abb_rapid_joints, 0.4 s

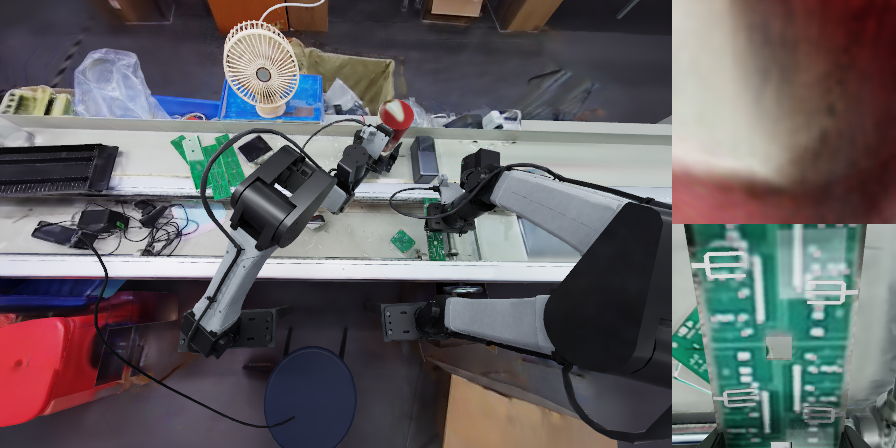R joints -16 91 44 -42 0 -11, 231 -295 4, 2 0 -100, -7 -100 0, 44. L joints -40 145 77 66 0 0, 480 -173 59, 77 -64 -2, -64 -77 0, 83. Camera 63 -1 559, 31 -4 -95, -4 -100 3
T_ROB_R: MoveAbsJ [-16.0,91.3,44.4,-42.4,0.0,-11.5], vmax, fine, tool0;
T_ROB_R: g_MoveTo 43.8;
T_ROB_L: MoveAbsJ [-40.4,145.4,77.4,66.5,-0.4,-0.3], vmax, fine, tool0;
T_ROB_L: g_MoveTo 83.3;

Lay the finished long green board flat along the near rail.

T_ROB_R: MoveAbsJ [-16.2,86.1,47.7,-51.0,-0.2,-19.5], vmax, fine, tool0;
T_ROB_R: g_MoveTo 32.1;
T_ROB_L: MoveAbsJ [-40.4,141.2,68.8,70.0,-0.5,-0.3], vmax, fine, tool0;
T_ROB_L: g_MoveTo 98.2;
